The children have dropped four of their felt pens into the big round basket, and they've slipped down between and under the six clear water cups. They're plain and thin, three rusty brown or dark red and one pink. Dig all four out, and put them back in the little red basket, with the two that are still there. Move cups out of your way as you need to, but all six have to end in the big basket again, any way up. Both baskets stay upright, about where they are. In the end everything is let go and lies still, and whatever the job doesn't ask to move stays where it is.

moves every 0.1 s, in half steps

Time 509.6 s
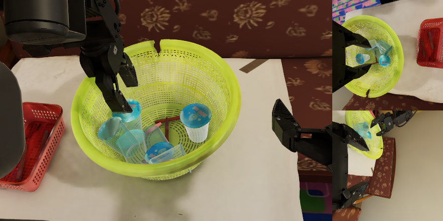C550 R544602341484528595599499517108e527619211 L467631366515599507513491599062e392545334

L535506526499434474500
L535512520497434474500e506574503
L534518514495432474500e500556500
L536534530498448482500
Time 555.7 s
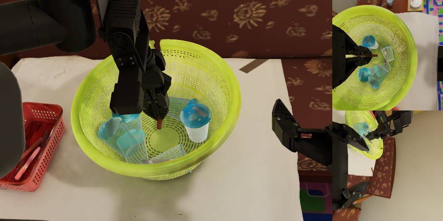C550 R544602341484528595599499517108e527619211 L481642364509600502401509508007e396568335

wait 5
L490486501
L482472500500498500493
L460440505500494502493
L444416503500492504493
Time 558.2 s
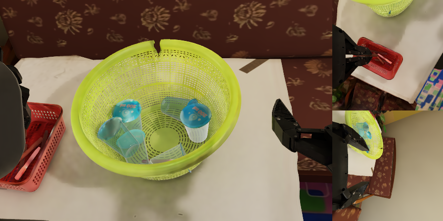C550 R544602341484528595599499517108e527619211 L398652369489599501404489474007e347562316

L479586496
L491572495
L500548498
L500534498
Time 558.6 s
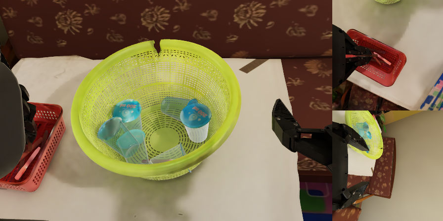C550 R544602341484528595599499517108e527619211 L396663369488599499404488473007e348567317

L502518500
L500510498
hold
hold
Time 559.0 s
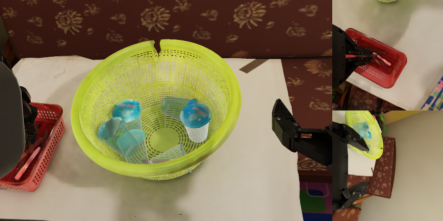C550 R544602341484528595599499517108e527619211 L396665369488599499404488473007e349567317

L502496500500500500540
L504488500500500500540
L510456497502500498540
L516428498501500494540
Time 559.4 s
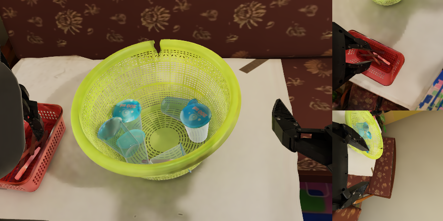C550 R544602341484528595599499517108e527619211 L397660368488599499404488473048e348565316

L524396501503500492531
L528376501503500492521
L542370497505500491509
L550376494505500491500
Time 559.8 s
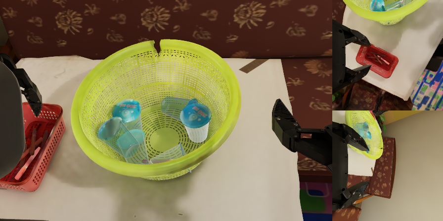C550 R544602341484528595599499517108e527619211 L404637366494600499404494472074e345558315

L577396485505500489500
L594414481505498489500
L614440472503502492500
L621456470503502492500
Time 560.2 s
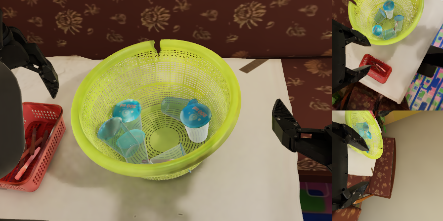C550 R544602341484528595599499517108e527619211 L423622362500600501404501470074e349554318

L627476467501502492500
L627486467501502492500
L629496465501502494500
L629502463501502494500
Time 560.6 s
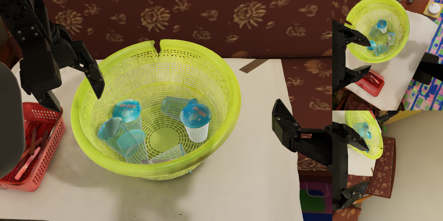C550 R544602341484528595599499517108e527619211 L445620357504600503405505470074e361552326

L627518463501502492500
L623532465501500490500
L609560471
L598580476
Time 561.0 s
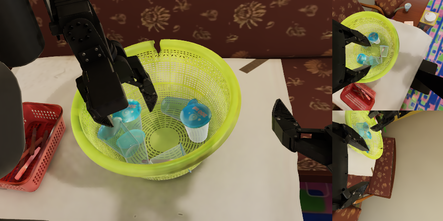C550 R544602341484528595599499517108e527619211 L472628350510599504405511470074e379556333

L572592481
L553590488
L536578494
L527564493
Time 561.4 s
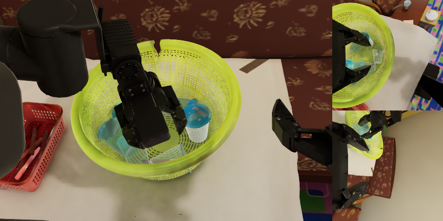C550 R544602341484528595599499517108e527619211 L482644348510599503405511470074e391564335

L516542496
L510528497
L506512499
L504506498
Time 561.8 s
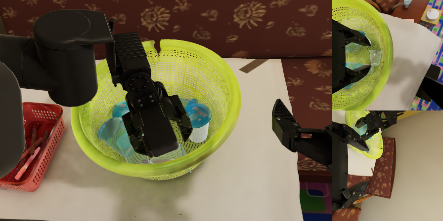C550 R544602341484528595599499517108e527619211 L484648348510599503405510470074e394567335

hold
hold
L502514502500500498533
L502526504498498498533
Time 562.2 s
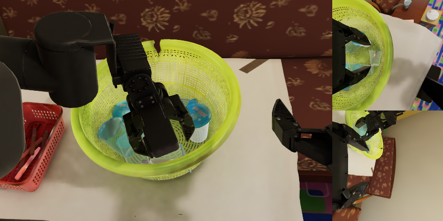C550 R544602341484528595599499517108e527619211 L484650348511599503405511470089e394568335

L500534502496498498526
L502536500498498496510
L502546500
L502554500
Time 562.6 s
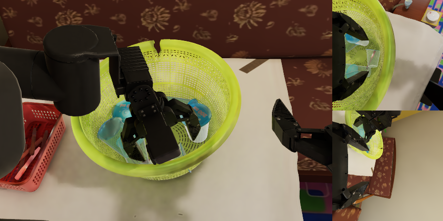C550 R544602341484528595599499517108e527619211 L485656349513599502406513469108e394571334

L502548500
L504538498e507532493
L502528498e505530493
L504522496
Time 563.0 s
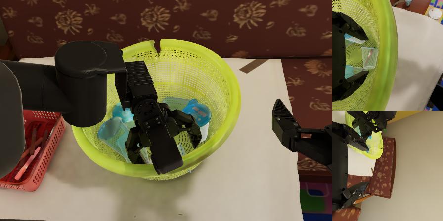C550 R544602341484528595599499517108e527619211 L485665349512599502406512469108e396577333

L504510498
hold
hold
hold
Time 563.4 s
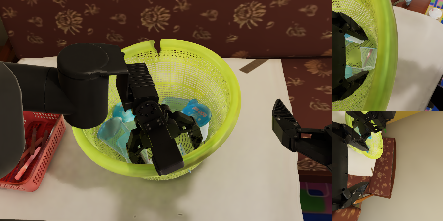C550 R544602341484528595599499517108e527619211 L485666349512599502406512469108e396578333

L502500500500500500460
L502500500500500500460
L500500500500500500460
L500500500500500500460
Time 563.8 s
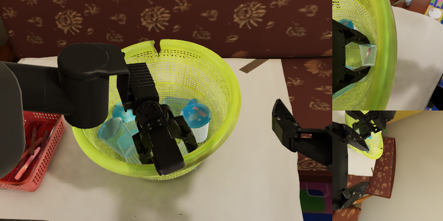C550 R544602341484528595599499517108e527619211 L485665348512599502406512469076e396578333

L500500500500500500460
L500500500500500500460
L500500500500500500460
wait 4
L498482502498488498490
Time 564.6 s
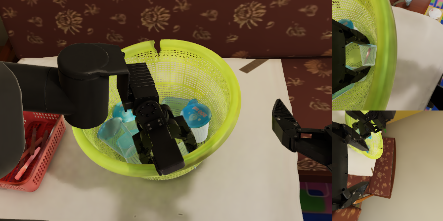C550 R544602341484528595599499517108e527619211 L485665348512599502406512467075e396578333

L495464507495474495490
L493440511495460491490
L493426511495452491490
L495420509493450489490
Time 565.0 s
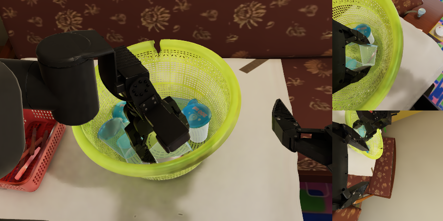C550 R544602341484528595599499517108e527619211 L484654351517599503421515441075e391577333

L495420513493448489490
L490442537493444489490
L491462557492442487490
L487492574492444487490
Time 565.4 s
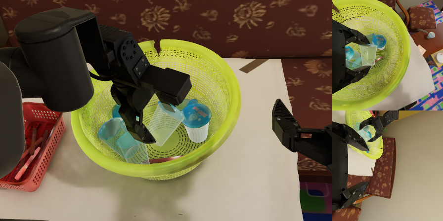C550 R544602341484528595599499517108e527619211 L481644360523597506452517414075e390578332

L487510580493450489490
L487520578493454491490
L489518580493454491490
L488526570493450489490
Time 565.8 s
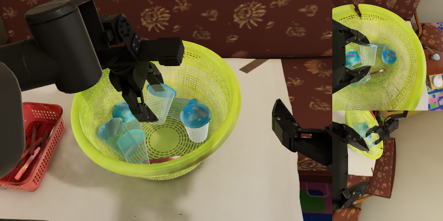C550 R544602341484528595599499517108e527619211 L478648376527596511484516402075e394584330

L485534562493446489490
L487544530491448489490
L489546509491448489490
L492548497491452489490
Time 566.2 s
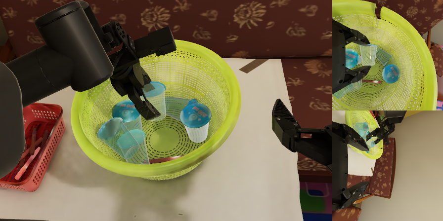C550 R544602341484528595599499517108e527619211 L475657383528594517522511403075e399594326

L491548495493456489490
L495534493493468491490
L499524492495478493490
L502506500500490496490
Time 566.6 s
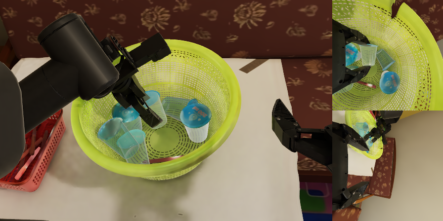C550 R544602341484528595599499517108e527619211 L474663383528594520541507409075e403603320

L502502498
L504496500
L504496500
L502496500
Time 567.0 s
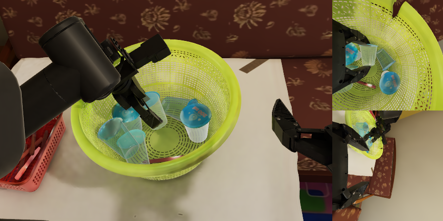C550 R544602341484528595599499517108e527619211 L474663382529594520542507410075e404604319

L502498500
hold
Le497494506
Le497492506
Le497492506
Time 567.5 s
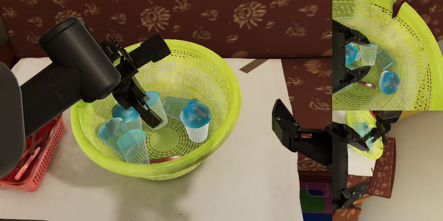C550 R544602341484528595599499517108e527619211 L474663382529594520543507410075e404604319

Le497492506
Le497492506
L500496498500500500517
L500494498500500500517
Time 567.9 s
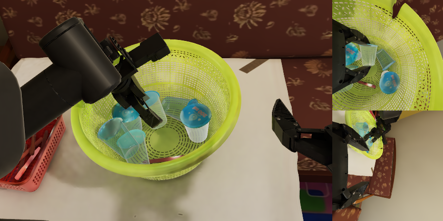C550 R544602341484528595599499517108e527619211 L473662383529594521543507410080e404605318

L497478494500500500515
L497464488498500500507
L500448462494510503500
L505434443495518505500
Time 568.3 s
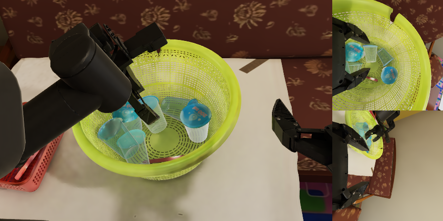C550 R544602341484528595599499517108e527619211 L473653378529594517539505408091e407607316

L519456425495532509500
L532482414493544511500
L529498420491542511500
L521496441495534511500
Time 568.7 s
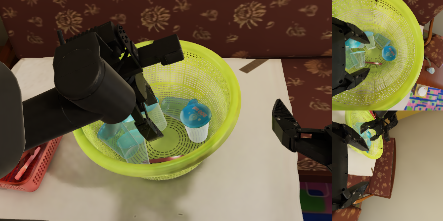C550 R544602341484528595599499517108e527619211 L479649363527596505515501401091e405603319

L513500460497522506500
L507500475498514504500
L501502488498506502500
Le495488509
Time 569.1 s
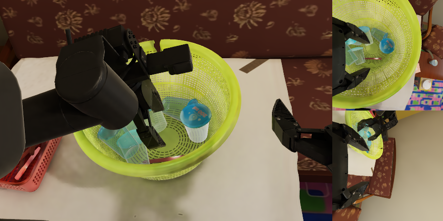C550 R544602341484528595599499517108e527619211 L481649357525597501504500400091e405601321

Le495490509
L496498504
hold
L496502500
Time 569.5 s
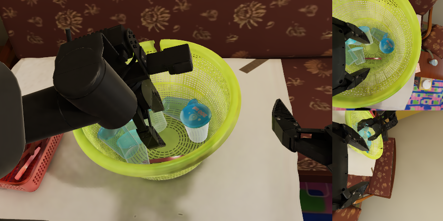C550 R544602341484528595599499517108e527619211 L481648357524597501504500400091e404600322

hold
hold
hold
hold
L500516496502502500460
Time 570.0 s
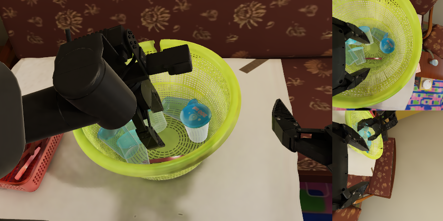C550 R544602341484528595599499517108e527619211 L481649357524597501504500400088e404600322

L499532490502502500460
L500548480500504500460
L500552480500504500460e490524483
L502554482500502500469e494522483
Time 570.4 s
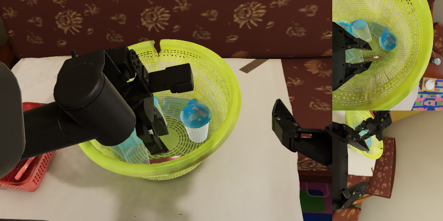C550 R544602341484528595599499517108e527619211 L481658355524597502502502400037e403605318

L504552483500502500479
L508546483498502500491
L509534487
L505516495
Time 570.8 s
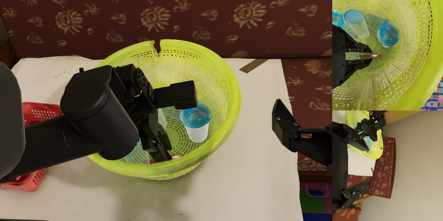C550 R544602341484528595599499517108e527619211 L482665353524597502501502400023e403609315

L504506496
hold
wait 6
L502504500
L504508500
